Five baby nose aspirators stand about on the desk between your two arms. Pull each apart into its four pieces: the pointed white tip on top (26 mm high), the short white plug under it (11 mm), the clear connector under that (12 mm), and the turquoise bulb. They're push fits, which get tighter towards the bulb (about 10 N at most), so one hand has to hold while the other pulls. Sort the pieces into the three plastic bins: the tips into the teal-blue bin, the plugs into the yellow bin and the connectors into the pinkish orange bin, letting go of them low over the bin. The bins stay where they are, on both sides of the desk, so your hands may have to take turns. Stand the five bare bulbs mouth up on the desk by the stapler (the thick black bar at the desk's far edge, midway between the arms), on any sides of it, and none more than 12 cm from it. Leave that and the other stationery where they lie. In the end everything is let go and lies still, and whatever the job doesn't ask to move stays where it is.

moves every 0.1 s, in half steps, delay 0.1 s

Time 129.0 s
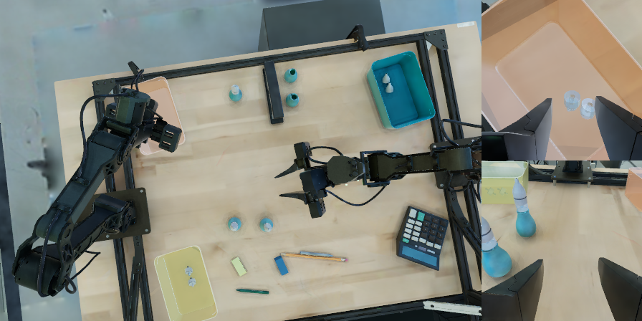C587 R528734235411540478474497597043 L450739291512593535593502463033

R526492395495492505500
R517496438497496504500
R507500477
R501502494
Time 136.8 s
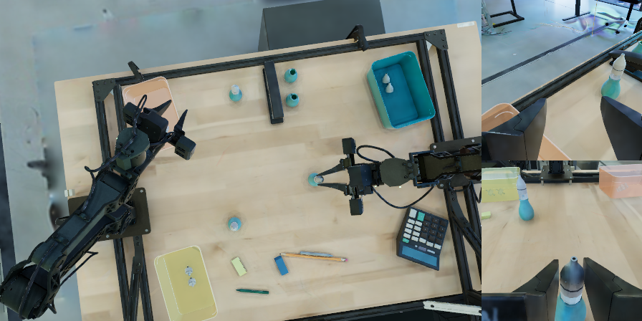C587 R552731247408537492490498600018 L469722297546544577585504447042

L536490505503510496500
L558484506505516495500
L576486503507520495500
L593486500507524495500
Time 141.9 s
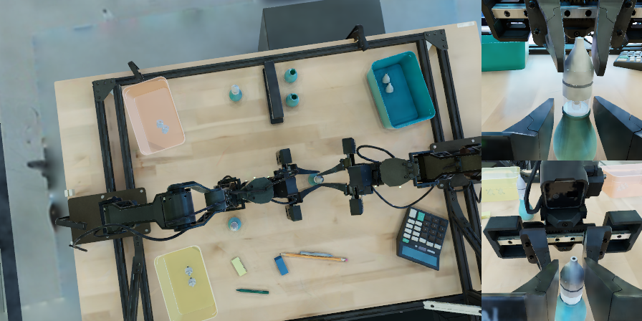C587 R552731247408537492490498600018 L558740248597515518518503402023

L500498500500500498486
L500502500500500500486
L500498500500500500486
hold
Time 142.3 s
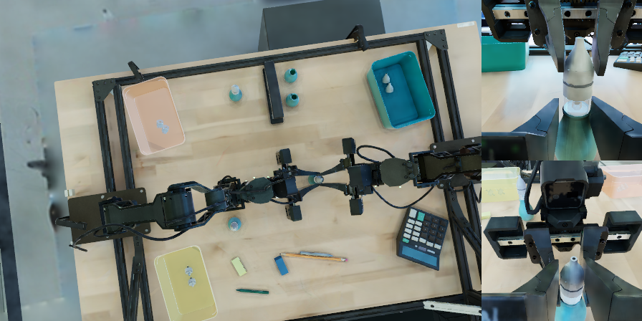C587 R552731247408537492490498600018 L558740248597514518518503402022

hold
R500494500
R500490500
R500488500
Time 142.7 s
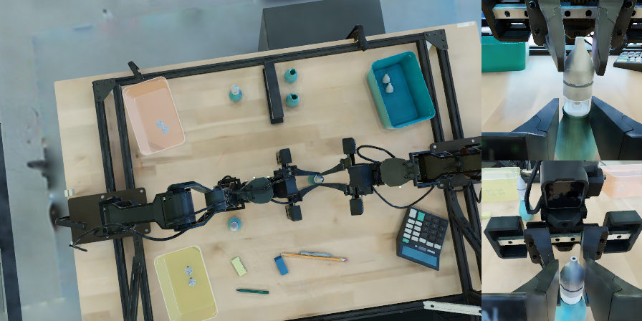C587 R552731247408538492490498600018 L558739249597514518518503402022

R500490502
R498490500
R498492500
R500492500
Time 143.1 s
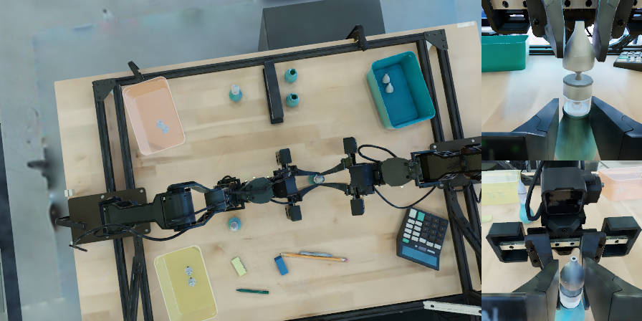C587 R552729247408537492491498600018 L558740248597514518518503402022

R500492500
R500492500
R500494500
R500494500
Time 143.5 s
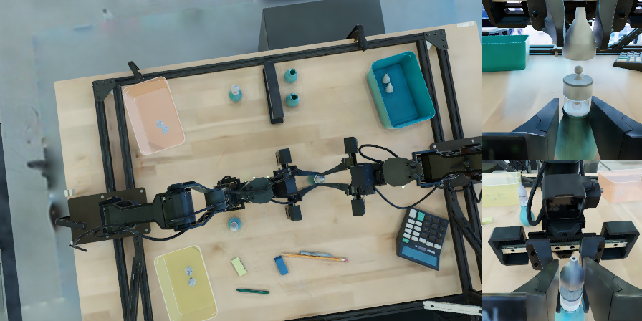C587 R552727247408537492490498600018 L558740248597514518518503402022

R500490500
R500490498
R500494500
R500492500
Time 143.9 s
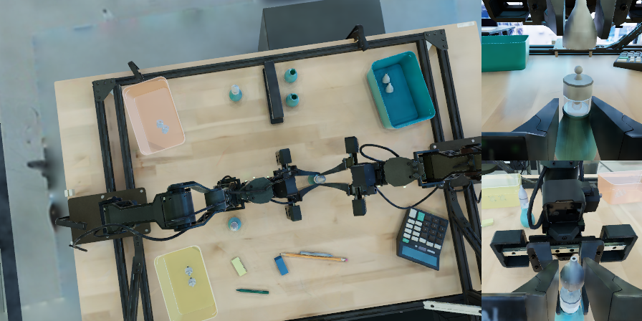C587 R552726247408537492490498600018 L558740248597514518518503402022

R500492502
R500496500
hold
hold
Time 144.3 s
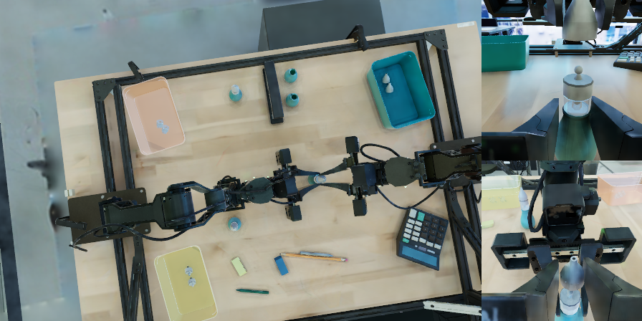C587 R552725247408537492491498600018 L558740248597514518518503402022

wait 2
R502500514498506498490
R510504558497524493490
R526512615494548487490
R551518661490568482490
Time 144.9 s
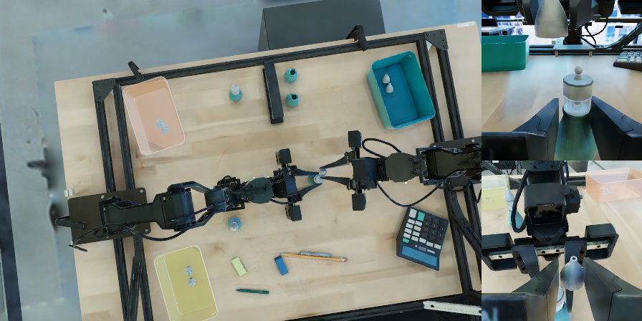C587 R553725259409541506507500600018 L558740248597514518518503402022

R584522686487584480490
R619524695487596482490
R649520682488600484490
R667518654490598486490
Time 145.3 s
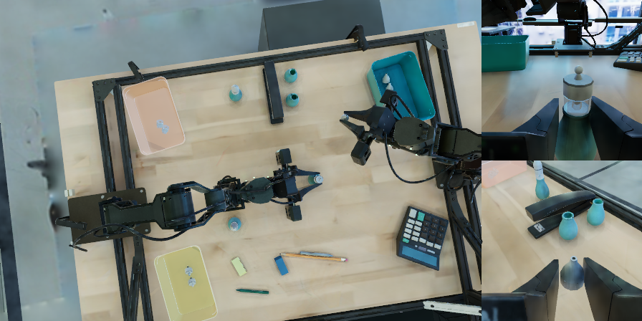C587 R573729297435553554565503576018 L558740248597514518518503402022

R673514618494590489490
R659510584498578490490
R626508551497558492490
R577504526499536496490
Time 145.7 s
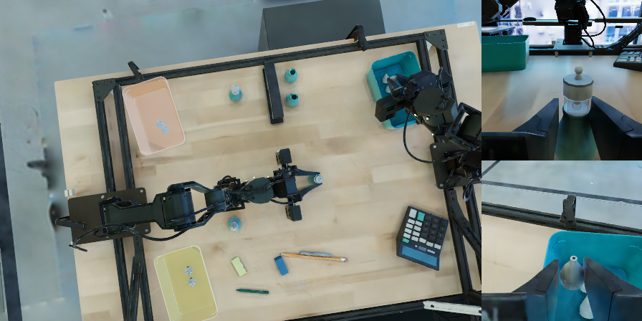C587 R603731318477558578595498530018 L558740248597514518518503402022

R533502509500516498490
R506500501
hold
hold
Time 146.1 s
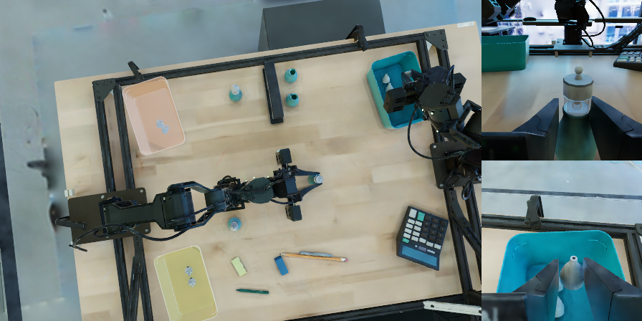C587 R606731319482558579597498524018 L558740248597514518518503402022

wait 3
R500508502490498499490
R500516502480498497490
R499522504473500494490
R497524504469500491490
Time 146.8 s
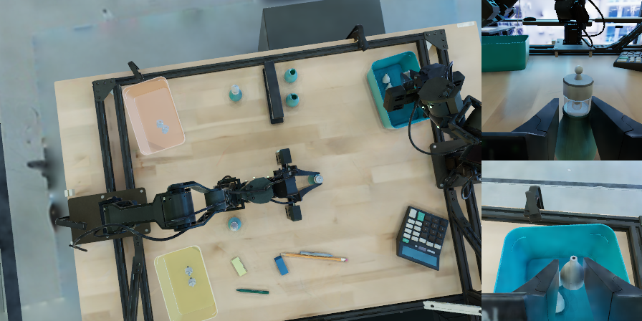C587 R606733319483567572597498524018 L558740248597514518518503402022

R497526506467500491490
R497528504467498491490
R499526504471498492490
R497526504471500494490
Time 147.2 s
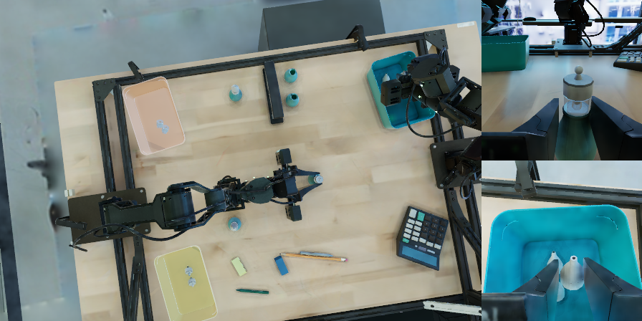C587 R606739320488583555597498525018 L558740248597514518518503402022

R499526504473500494490
R499524506475500494490
R499524506477498495490
R497522506479500495490
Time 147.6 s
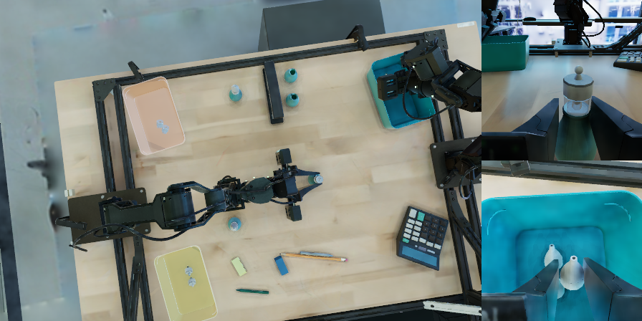C587 R606744321491592539597499525018 L558740248597514518518503402022

R498516502488500496514
R500508500496500497514
R502496498506500501513
R501484496516500504500
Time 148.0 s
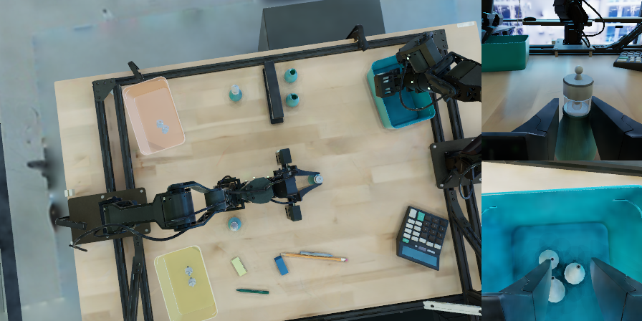C587 R606745321492593535597498525032 L558740248597514518518503402022

R501478496521500505500
R501476496521500505500
R503476496523500505500
R503476496525500508500
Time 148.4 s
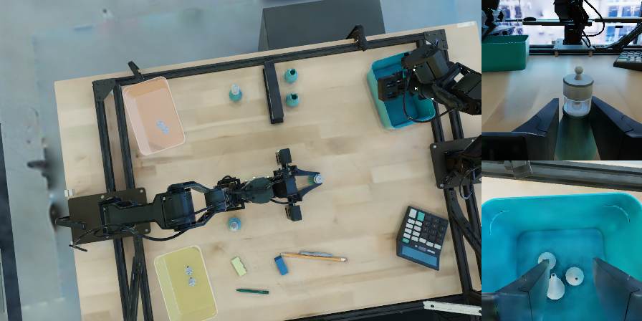C587 R606741320489587549597498525033 L558740248597514518518503402022

R501474496529502508505
R501474494531502509505
R501474494531500509505
R503476494531498509500
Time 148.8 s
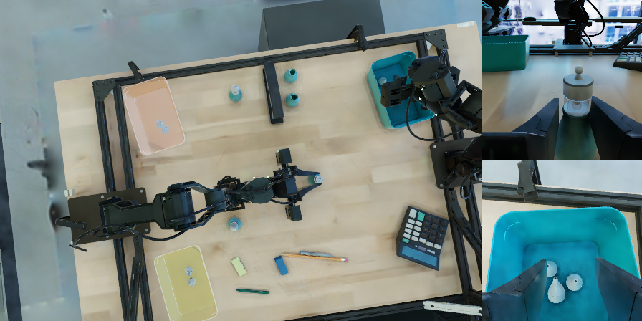C587 R606736319484574566597499525039 L558740248597514518518503402022

R499474494527492508500
R497476493523484505500
R496480489518476505500
R494482487514468502500
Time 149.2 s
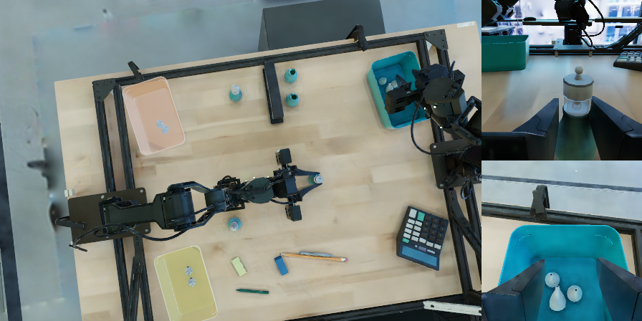C587 R606731318474561575594498534040 L558740248597514518518503402022

R492484485506466501505
R492488487502464498505
R492490487500466498505
R492490487502466498500
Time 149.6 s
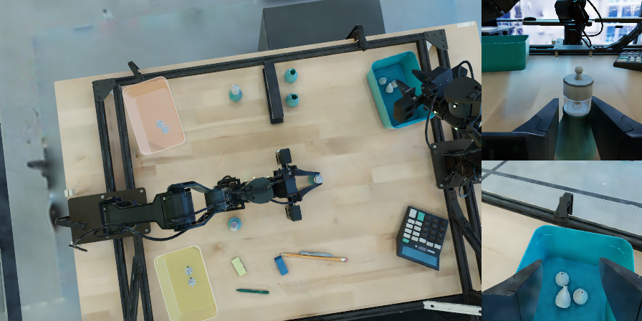C587 R604728314456559568583498556045 L558740248597514518518503402022

R495494491500480500500
R498496498500494500500
hold
hold
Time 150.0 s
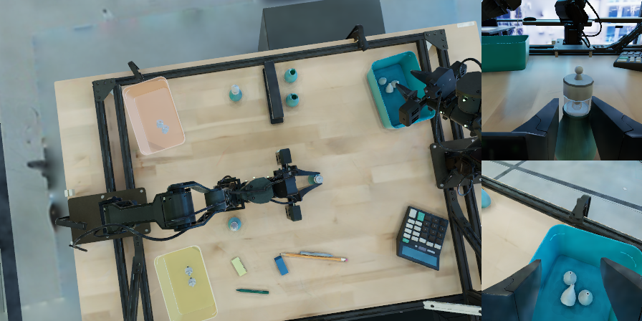C587 R604727313451559564578498562046 L558740248597514518518503402022

hold
hold
R492502497500496500500
R471504490500488502500
R444506480502478502500
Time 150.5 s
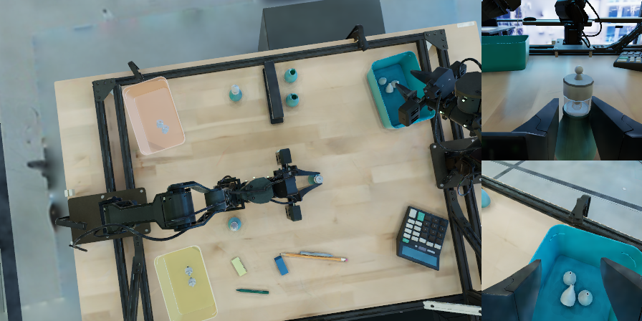C587 R602727312449559563576498565046 L558740248597514518518503402022

R420512464504468503500
R403520443504458503500
R390522421503452505500
R390528399501448504500
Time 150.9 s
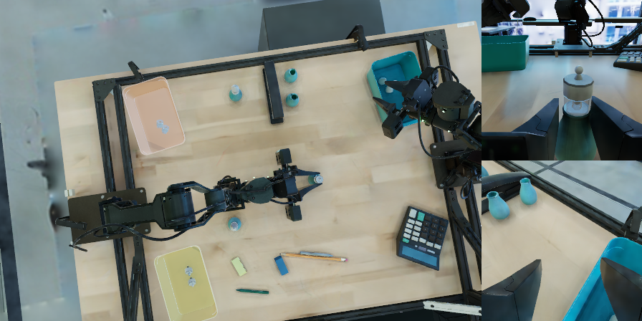C587 R584731301432556547555498583046 L558740248597514518518503402022

R396530382501446504500
R411532366501444504500
R428534356501446506500
R450536357501450504500
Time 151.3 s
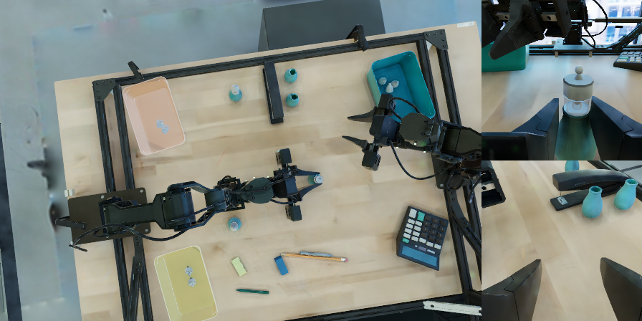C587 R567738274418554518520498598046 L558740248597514518518503402022

R469530366501454504500
R486528387499462504500
R494520416499472504500
R500512447500484502500
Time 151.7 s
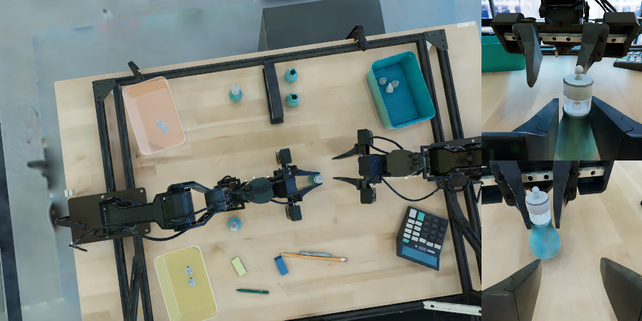C587 R564743251414551495493498600046 L558740248597514518518503402022

R499504478500494500500
R503504496
hold
hold
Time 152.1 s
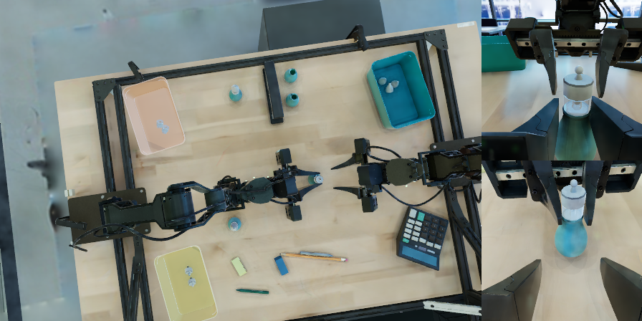C587 R565744249415551493490498600046 L558740248597514518518503402022

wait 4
R494506499
R488510500499500504500
R482514497
R480514497499500506500
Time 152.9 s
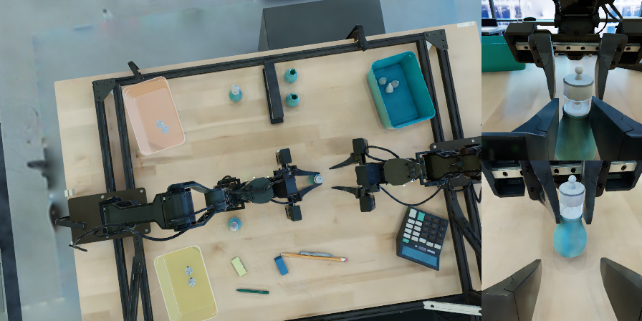C587 R563745249413550493491498600046 L558740248597514518518503402022

R488510500
R488506500
R486510498502500502500
R486508500
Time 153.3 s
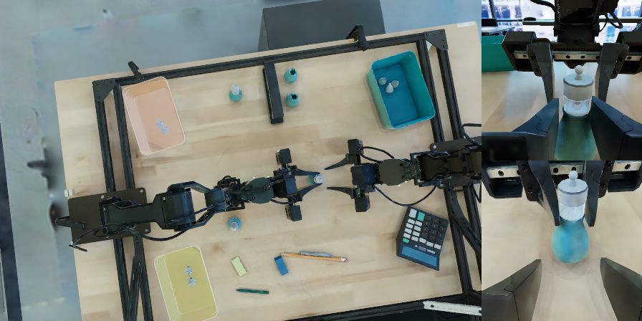C587 R560748248413549493491498600046 L558740248597514518518503402022

R488506500
R488506500
R486504500
R488504498500500502500
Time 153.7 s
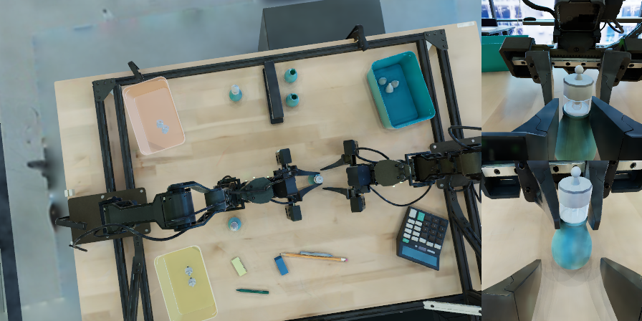C587 R558748248412548493491498600046 L558740248597514518518503402022

R488500498
R490502499
R490502499
R492504499
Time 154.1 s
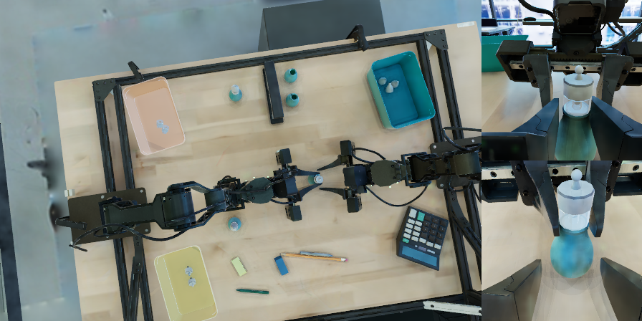C587 R556749248412547493491498600046 L558740248597514518518503402022

R492502499
R494502501
R494500501
R492500499
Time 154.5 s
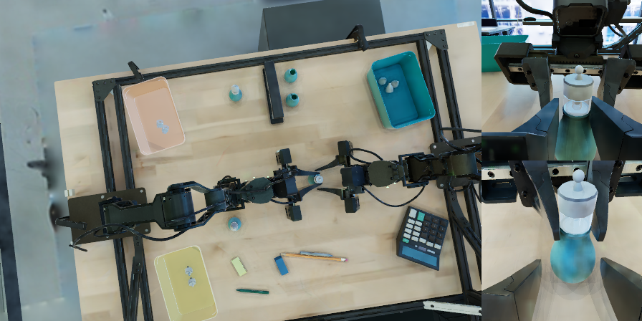C587 R555749248412547493491498600046 L558740248597514518518503402022

R492500499
R492500499
R492500499
R490500499
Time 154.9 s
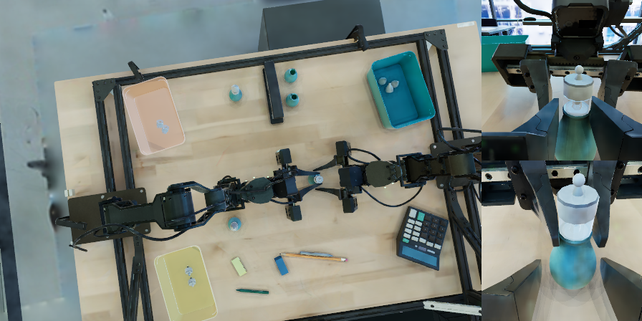C587 R553749248412547493491498600046 L558740248597514518518503402022

R492500499
R494502499500500500469
R496500499500500500469
R496500499500500500481
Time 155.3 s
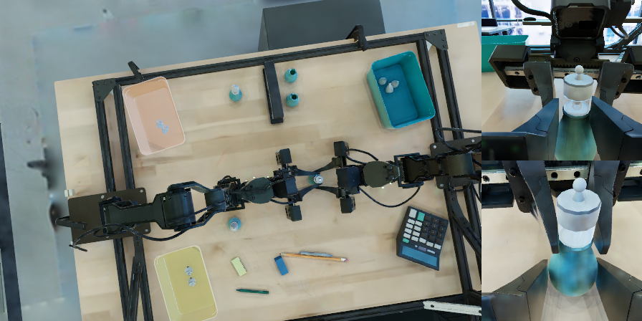C587 R552749247412547493491498600030 L558740248597515518518503402022

R498500500500500500485
R496498499500500502486
R498500500500500500487
R498498500500500500487
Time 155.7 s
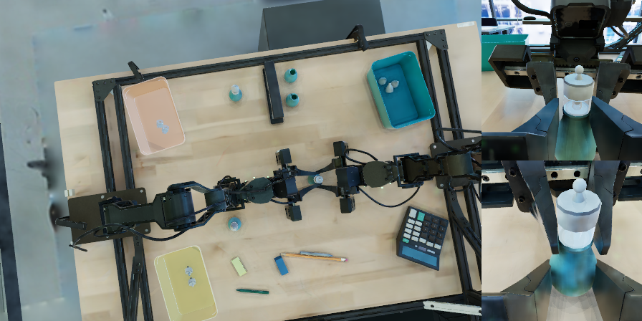C587 R552750247412547493491498600028 L558740248597515518518503402022

hold
hold
hold
hold
L502498500500500500514
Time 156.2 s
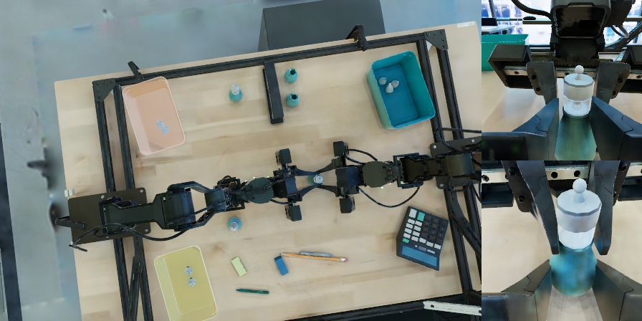C587 R552750247412547493491498600028 L558740248597515518518503402022

L500500500500500500509
L500490500500500500506
L498484498
L498478500
